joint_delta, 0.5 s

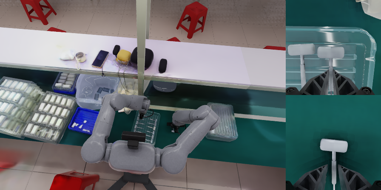R joints 20 -52 -79 -102 -32 -16 16, 315 -296 16, 0 0 -100, 0 100 0, 13. L joints -5 -96 56 -71 103 -31 29, 404 -20 20, 0 0 -100, 99 -13 0, 4. Camera -106 -47 1334, 48 3 -88, 10 -100 1

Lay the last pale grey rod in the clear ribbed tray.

R499498500501497500498487 L478506494478496495502515
